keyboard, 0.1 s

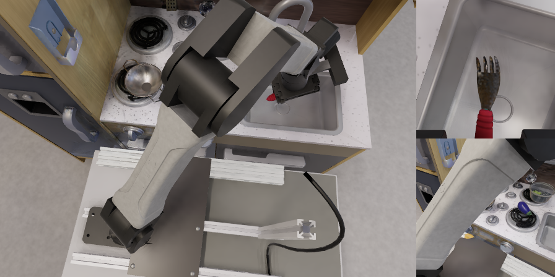R 182 635 356, 28 93 22, 23 15 -96, 18. Camera 703, 0 94 35, 100 0 0

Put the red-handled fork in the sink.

> f5 x18
